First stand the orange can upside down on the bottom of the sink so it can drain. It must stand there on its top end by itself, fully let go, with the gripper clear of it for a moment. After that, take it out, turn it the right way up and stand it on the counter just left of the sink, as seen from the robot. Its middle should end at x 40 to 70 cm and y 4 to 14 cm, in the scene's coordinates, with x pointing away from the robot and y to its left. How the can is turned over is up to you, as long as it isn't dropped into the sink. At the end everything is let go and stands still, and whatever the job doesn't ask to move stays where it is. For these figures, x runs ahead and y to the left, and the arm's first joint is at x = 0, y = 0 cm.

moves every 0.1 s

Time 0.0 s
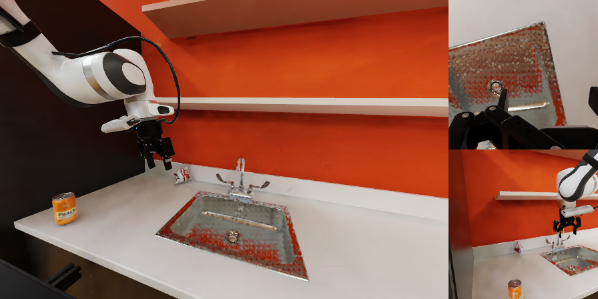C510 R451544367520598507415514551088e415433256

R487503500495505504500
R473507500491510508500
R460509501487515511500
R453509504485517513500
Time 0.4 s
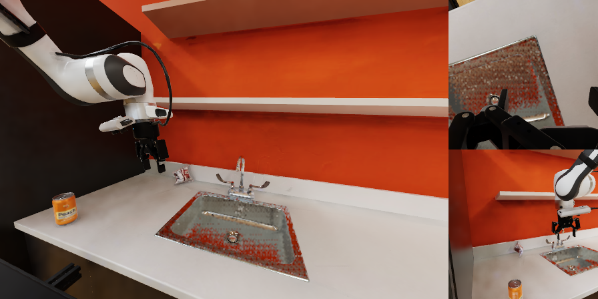C510 R445546366513599499419512558088e416432260

R451509506484518515500
R451510507484519516500
R452510507484519517500
R452510507485519517500
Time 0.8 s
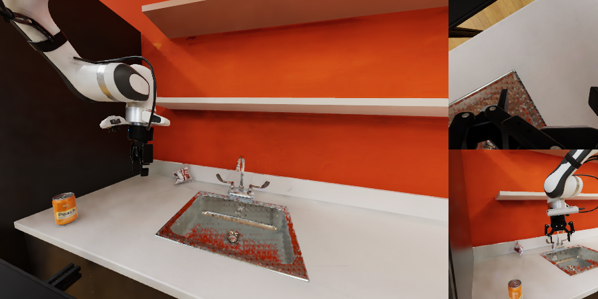C510 R431549367497599485429508570088e419431270

R451510506486519517500
R451509506487519518500
R450508506487519518500
R450508506488518518500
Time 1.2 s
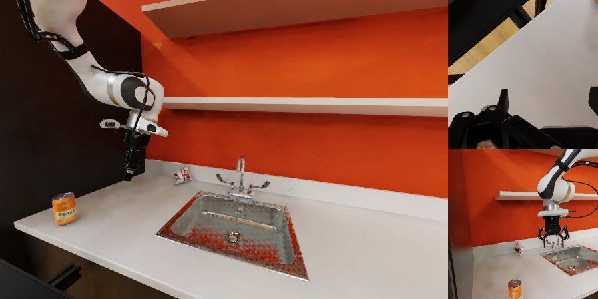C510 R419553368479595477440506580088e422431278

R451508506489518519500
R451508506489519519500
R451508505490519519500
R452507505491519519500
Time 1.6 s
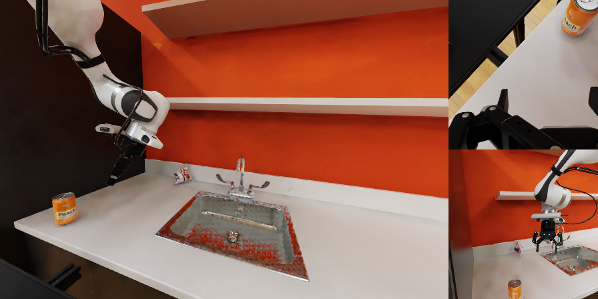C510 R404557369454586476457503590088e424433286

R452508506492519520500
R453509505493519520500
R454511504494519520500
R454513503496518519500
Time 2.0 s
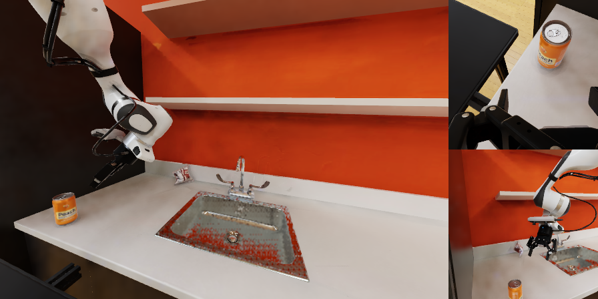C510 R390559371433572481475502597088e426434292

R458514504498517517500
R463514504499515515500
R470513503500513512500
R480509502500509507500
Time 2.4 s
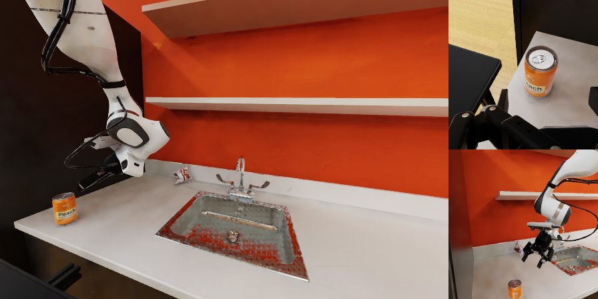C510 R379563372421560490489502599088e426436297

R484507502501508506500
R486506502501507505500
R486505502501507505500
R487506501501506504500
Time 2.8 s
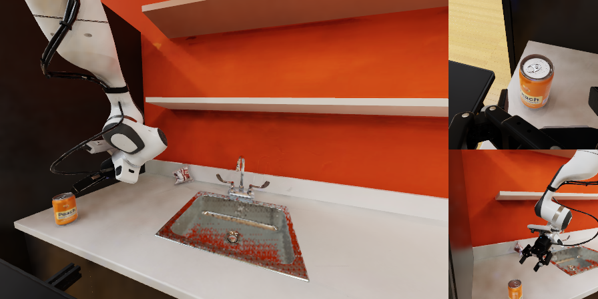C510 R375564372416555496495501600088e427436299

R488506501501506503500
R488506501501505503500
R488506501501505503500
R490506501501505503500
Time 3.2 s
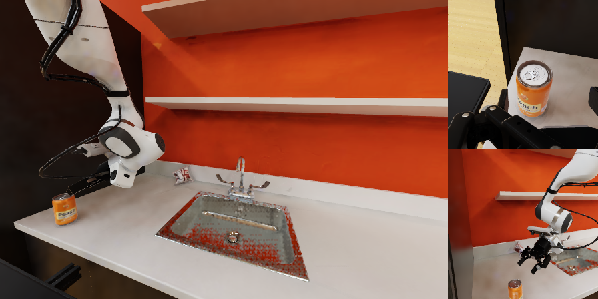C510 R372565373414551499499501600088e427437300

R493505500501504502500
R496504500
R497502500
R498501500
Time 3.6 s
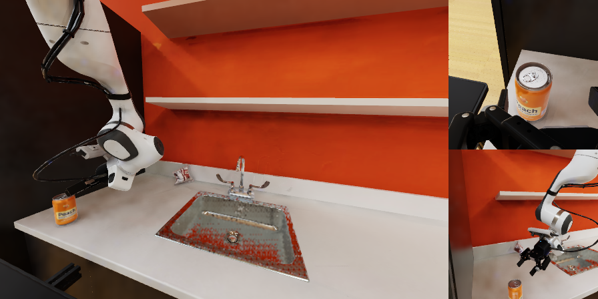C510 R371566373413549501502500600088e427437301

R498501500
R498501499
hold
hold
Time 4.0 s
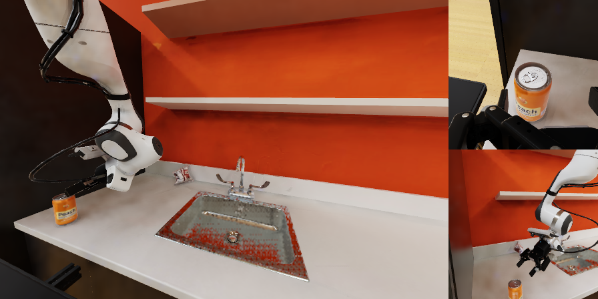C510 R370566373413550502503500600088e427437301

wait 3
R501498500
R501498500
R491510498
R482522496
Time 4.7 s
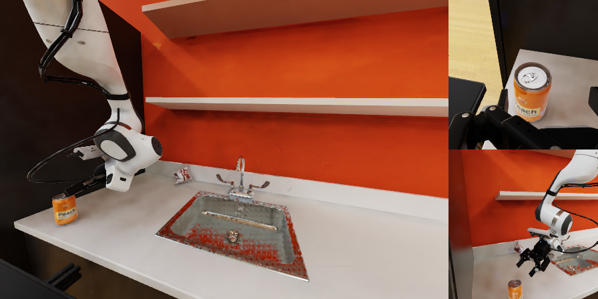C510 R370567373413550503503499600088e426438302

R474531495
R477530495
R479530498
R483527501
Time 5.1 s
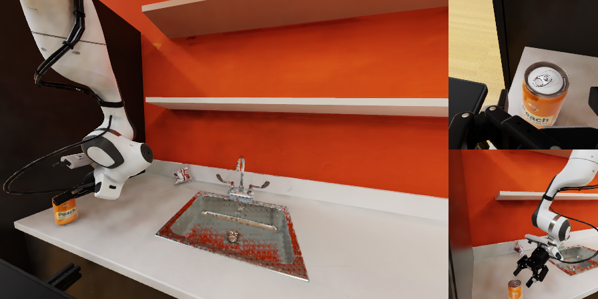C510 R363574370414551503503499600088e425439306

R485524504
R485521506
R486518507
R487516508
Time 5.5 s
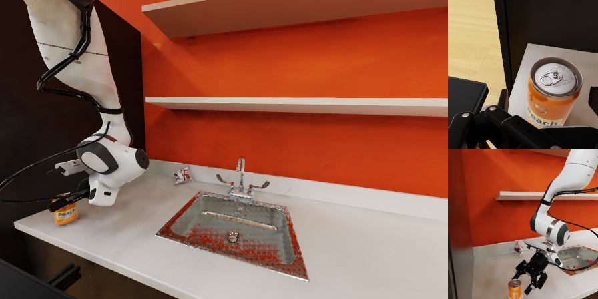C510 R360578369414551503503500600088e425442310

R489515508
R489514508
R490514508
R490514507
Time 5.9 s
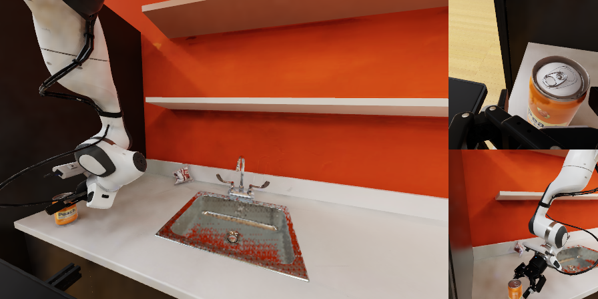C510 R358581369414551503503499600088e425443313

R491512507
R493509508
R495507508
R496506508
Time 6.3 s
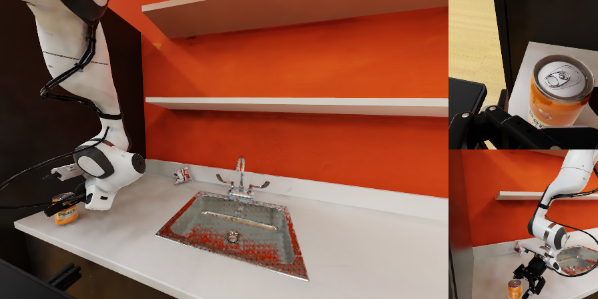C510 R357582369414551503503500600088e425444314

R496506508
R496506508
R496506507
R497505505
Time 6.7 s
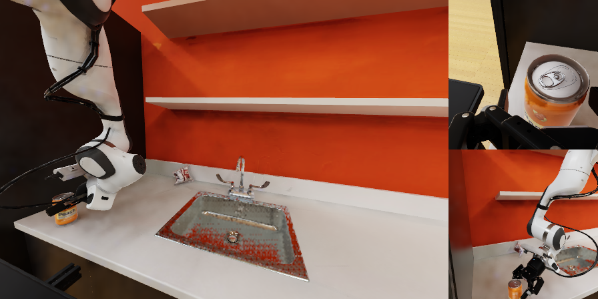C510 R356583370414550503503500600088e425445316

R498503502
hold
hold
R501498499
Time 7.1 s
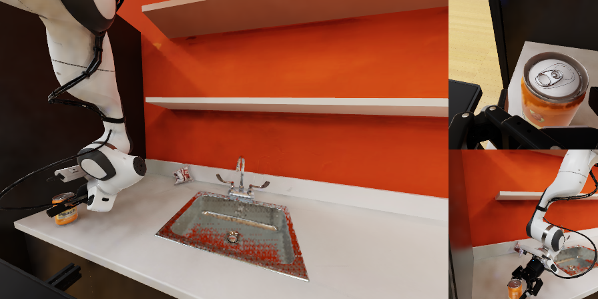C510 R356584371413550502503500600088e425446317

R501498499
R501498499
R501498499
R501498499
R501498499
R501498499
R501498499
R501498499500500499460
R501498499500500499460
R501499498499500499460
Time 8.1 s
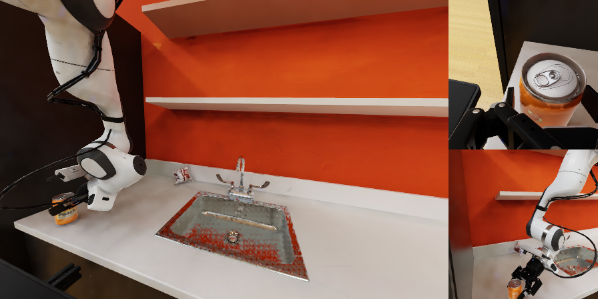C510 R356584371413550503503499600070e425446317

R500499497499500500460
R500500497499500500460
R500500497499500500460
R500500497499500500460
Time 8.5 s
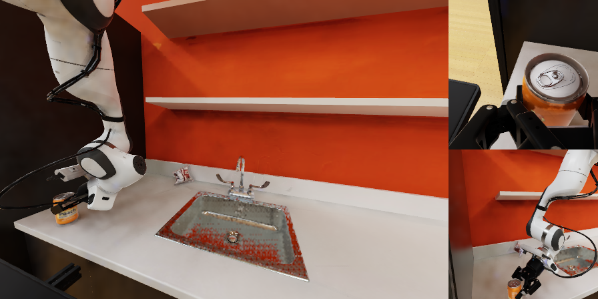C510 R356583371414550503503499600057e425446317

R500500497499500500460
R500500498
hold
hold
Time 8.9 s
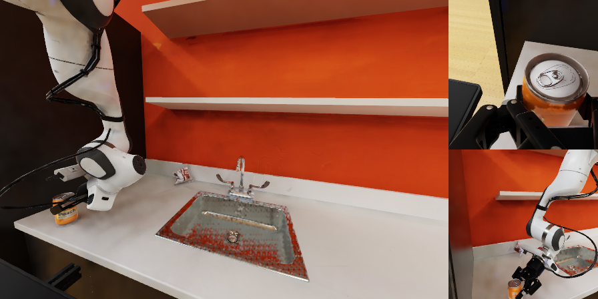C510 R356583371414550503503500600057e425445316

hold
R509492503499501492490
R518483507499502484490
R529482512499502476490
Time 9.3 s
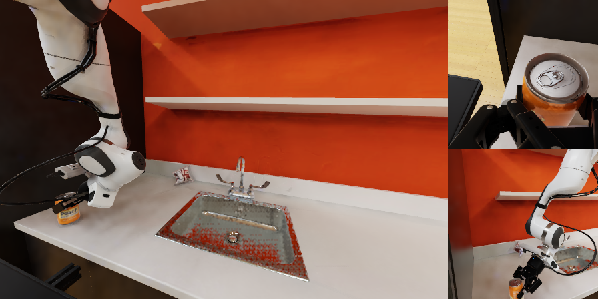C510 R359583372418557502504502600057e424444313

R535480515500503473490
R538481517500503472490
R540486517500503473490
R542491518500504473490
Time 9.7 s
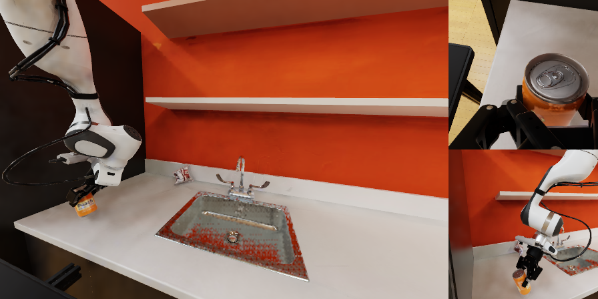C510 R368580376436576503507501600057e420438303

R543496518499504474490
R544499519499504474490
R545501519498504474490
R545502520498504474490
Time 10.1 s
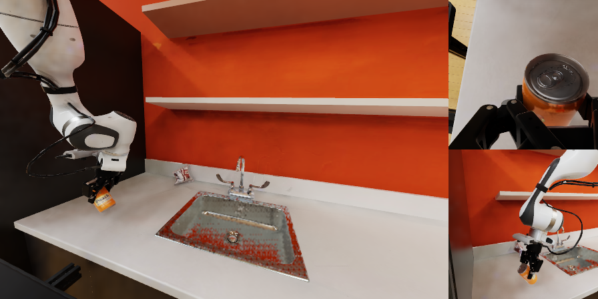C510 R383580381464593504511500599057e420437299

R545503520497504474490
R545503522497504474490
R545503524497504474490
R545505525496504475490
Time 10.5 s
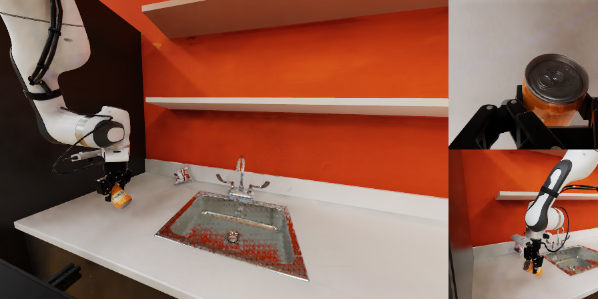C510 R395580385488599504515498599057e420437300

R546508525494504474490
R547512525492504473490
R549515527491504472490
R549519528491504472490
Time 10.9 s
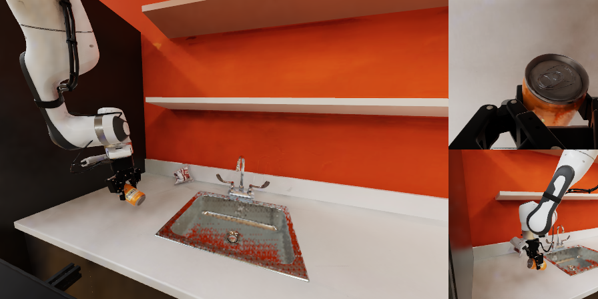C510 R408581390516599500520497598057e418439305

R547520527491503473490
R537518523492502479490
R531521520493501482490
R527521517494501484490
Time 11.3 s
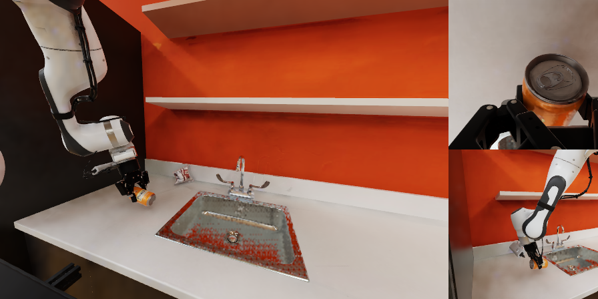C510 R416585394533594495522498597057e416443313

R526521515494501485490
R524520513494500487490
R522517512494500488490
R520514511495500490490
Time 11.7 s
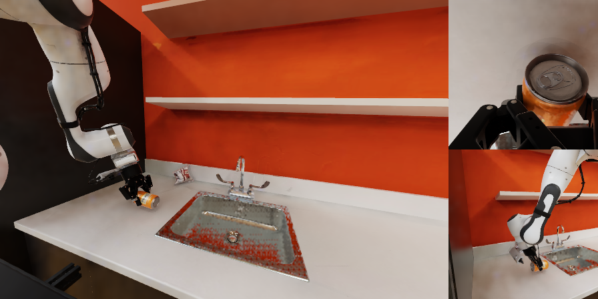C510 R420590396542590492524498597057e413448319

R518511510495499491490
R516510509496499493490
R515509507496499494490
R514509506496499495490
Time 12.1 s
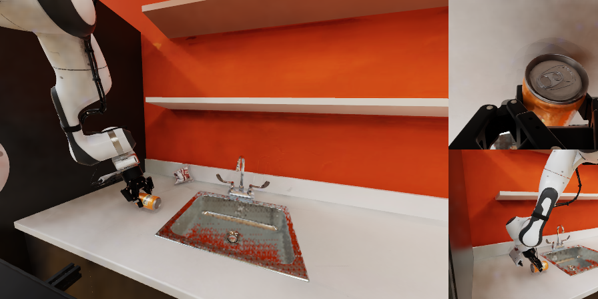C510 R421593397545589491525497597057e412450321

R514508506496499495490
R513508506496498495490
R513508506496498495490
R513507505496498495490
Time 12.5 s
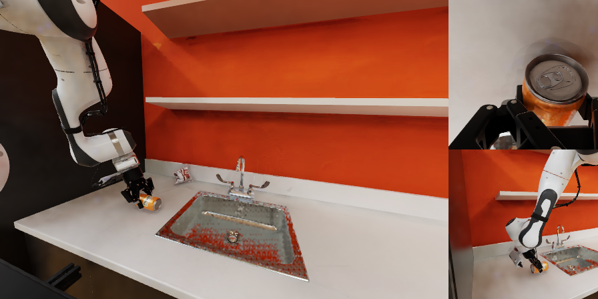C510 R421594397545589491525498597057e411451322

R513506505496498496490
R513505506496499496490
R513504506496499496490
R513504505496499496490
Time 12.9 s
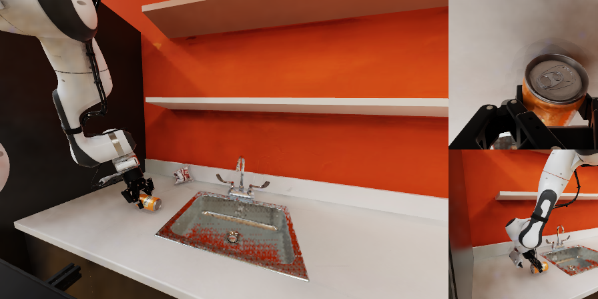C510 R421594397546588491525498597057e411452323

R513504505496498496490
R511504504497498497490
R507503503497498498490
R503503502
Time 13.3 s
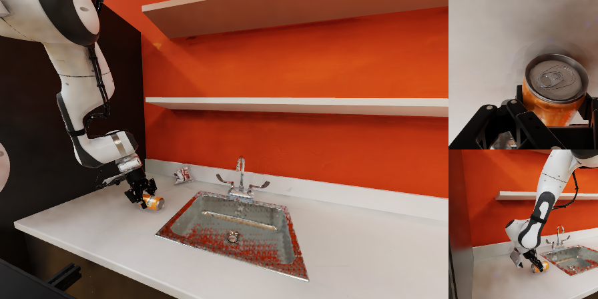C510 R424595398549587489524499597057e411453324

R501502500
hold
R499502498
R499502498
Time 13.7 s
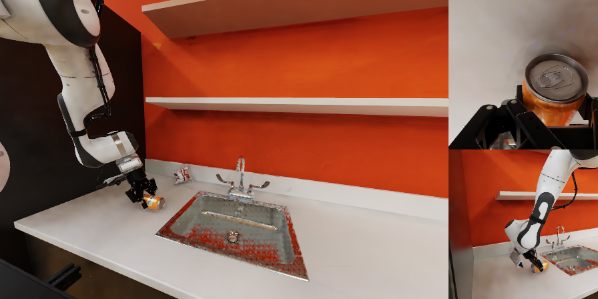C510 R424595399549586488523500597057e410454325

R499502498
R499502498
R499502498
R499502498
R499502498
R499502498
R499502498500500500531
R499502498500500500531
R499502498500500500531
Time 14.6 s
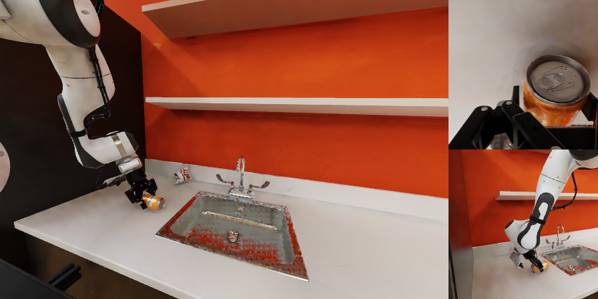C510 R424596398549586488523500597069e410454325

R499500499501500500523
R499497501501500501514
R499495502502501501505
R500495502
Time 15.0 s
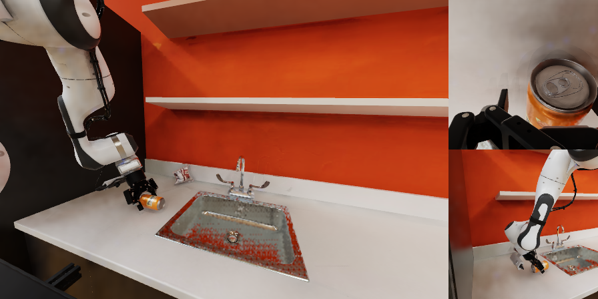C510 R424596398549586488523501597088e410454325

R500495502
R500495502
R500496500
R499498499
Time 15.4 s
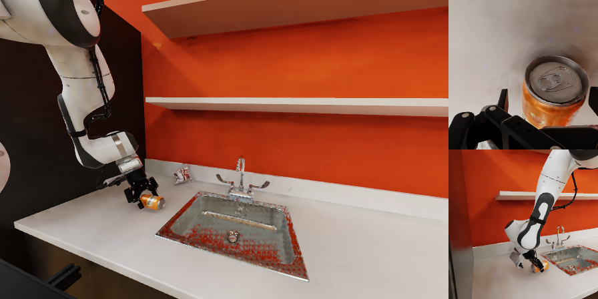C510 R424595399549586489523499597088e410454325

R500500498
R500501497
R500500497501500508500
R500497498503500516500
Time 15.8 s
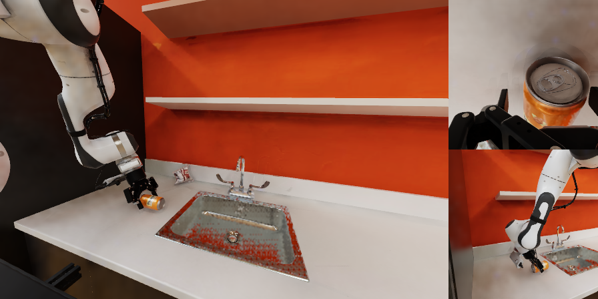C510 R423596399546588489524499597088e412453324

R503494499505499522500
R505491498505498526500
R504491496506498527500
R501492495506498527500
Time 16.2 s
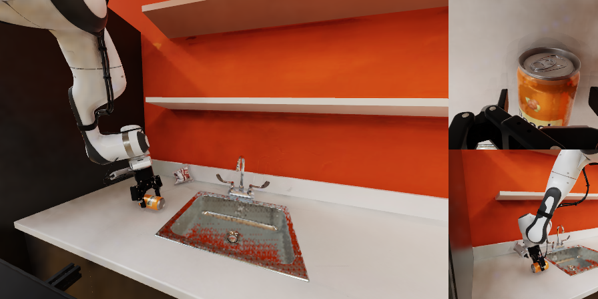C510 R425594399522597495526499597088e420449320

R498493495506497527500
R497495495506497526500
R497495496506497526500
R497496497506497526500
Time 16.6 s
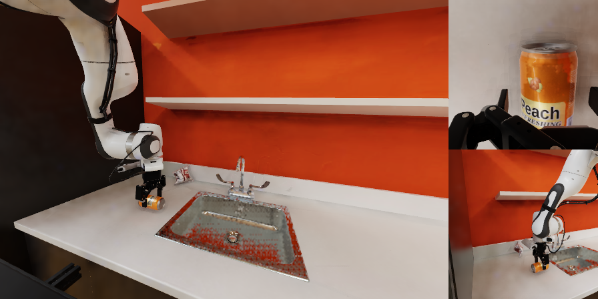C510 R425593398494600502526500596088e430446316

R497497499507497526500
R497497500507497526500
R497497501507497526500
R496499503507497527500
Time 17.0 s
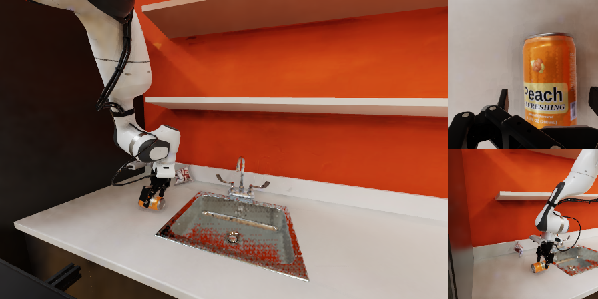C510 R427592397470595509527499596088e440446313

R493500504507496528500
R491501505507496530500
R490500508507497531500
R490498513508497532500
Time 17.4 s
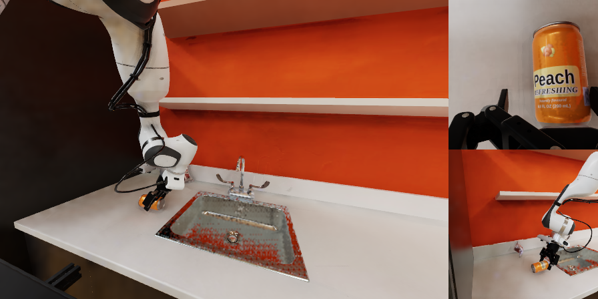C510 R428593394448584514526500597088e452449312

R491497516508497533500
R491496518509498533500
R492497519510499533500
R493498519510499533500
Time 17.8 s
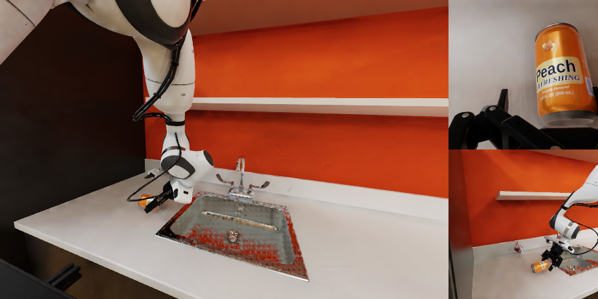C510 R427593393427566517525502597088e465456312

R494497519508499526500
R495496520506499518500
R494493520505499511500
R493490518504499507500
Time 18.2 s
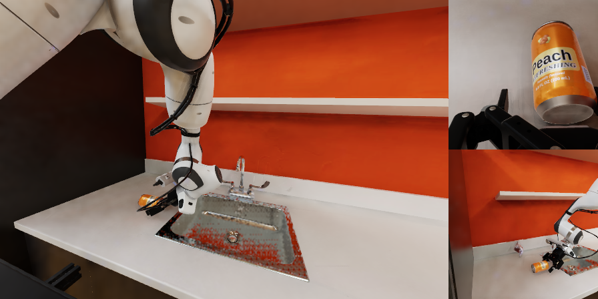C510 R428595394419555520525502597088e473463312

R493489516504499506500
R495489514503499505500
R497492511502499504500
R500497507502500503500
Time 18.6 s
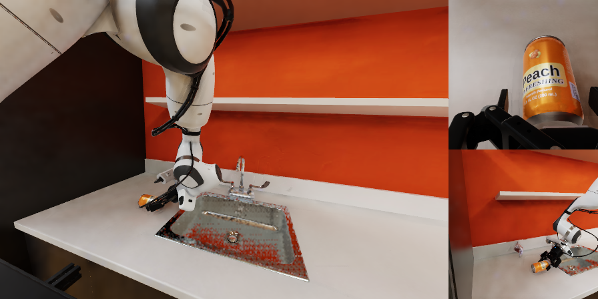C510 R426592398417552520524500597088e473464313

R500500503
hold
hold
hold
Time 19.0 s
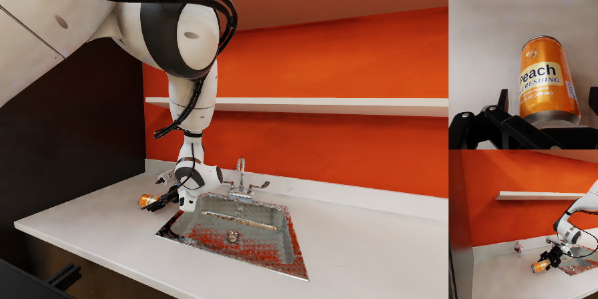C510 R426593398416550521524500597088e475466313

hold
hold
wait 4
R501500499499500499460
R501500499499500499460
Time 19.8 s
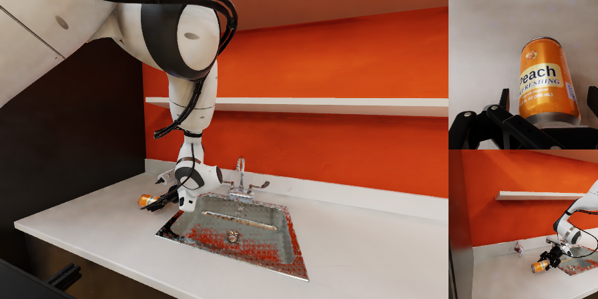C510 R426593399416550521524500597085e475466313

R501500499499500499460
R501500499499500499460
R501500499499500499460
R501500498499500499460
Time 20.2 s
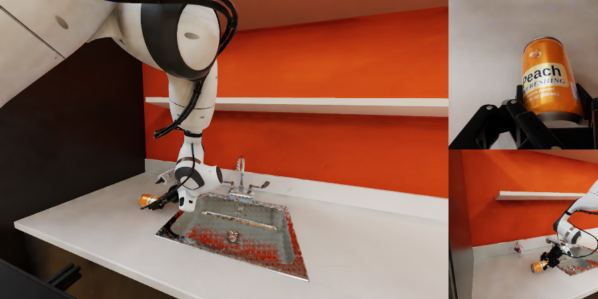C510 R426593399416550521524500597057e475466313

R501500498499500499460
R501500498499500499460
hold
hold
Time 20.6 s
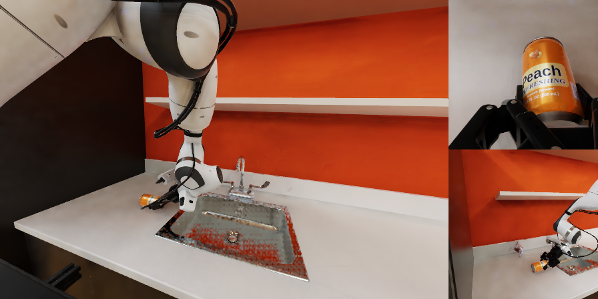C510 R426592399416550521524500597057e475465313

hold
R499501498
R505479497498500494490
R512458495497500489490
